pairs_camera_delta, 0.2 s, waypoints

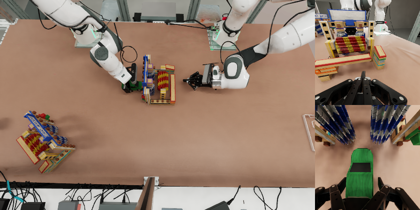R -172 -130 1002, 25 31 92, -2 95 -32, 83. L 180 -159 966, -87 -10 48, 27 -91 30, 0. Camera 935, 0 -32 -95

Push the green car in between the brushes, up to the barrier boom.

R: position x=+0 y=-3 z=-3 rotation rx=+0.0 ry=-0.1 rz=-0.2 grip=+1 | L: grip=+1
